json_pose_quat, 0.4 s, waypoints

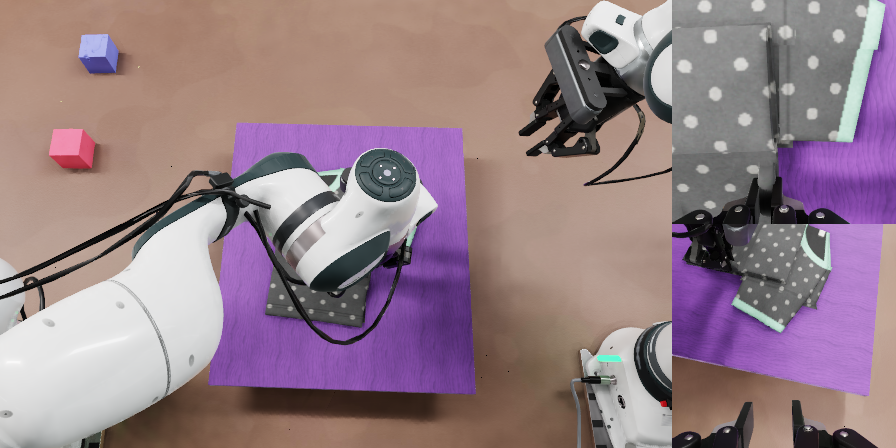R 302 -280 303, -8 43 -90, 98 19 0, 32. L 158 -38 137, 0 0 -100, -16 -99 0, 12. Camera -96 7 1032, 34 1 -94, 0 -100 -1
{"right": {"position": [0.302, -0.280, 0.303], "rotation": [0.173, -0.620, -0.751, -0.144], "gripper": 0.032}, "left": {"position": [0.158, -0.038, 0.137], "rotation": [0.001, -0.997, 0.082, 0.001], "gripper": 0.012}}

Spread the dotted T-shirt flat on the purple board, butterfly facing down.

{"right": {"rotation": [0.174, -0.620, -0.751, -0.145]}, "left": {"position": [0.157, -0.038, 0.137], "rotation": [0.003, -0.997, 0.081, 0.003], "gripper": 0.000}}
